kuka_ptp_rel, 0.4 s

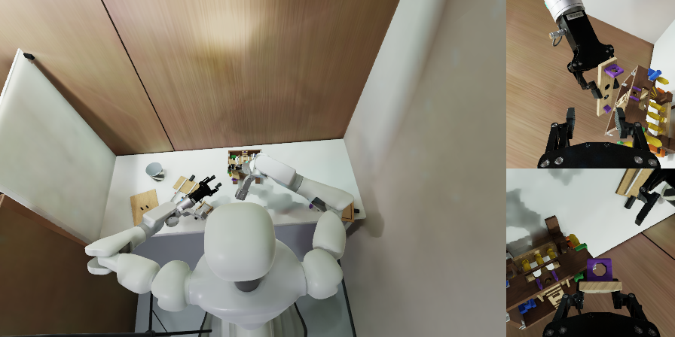R joints 80 27 -73 -91 -27 -16 65, 526 36 219, 44 46 -77, 5 85 53, 34. L joints -74 64 114 -95 9 -35 42, 468 128 218, 50 -84 22, -22 -37 -90, 49. Camera -136 -29 1298, 52 -2 -85, -7 -100 -3

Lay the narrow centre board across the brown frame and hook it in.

R: PTP_REL {A1 8.22, A2 -5.47, A3 -10.92, A4 3.82, A5 -5.10, A6 1.25, A7 4.41}
R: GRIP(0.0)
L: PTP_REL {A1 -4.51, A2 1.09, A3 0.79, A4 -1.53, A5 -11.03, A6 -1.31, A7 -14.15}
L: GRIP(23.5)
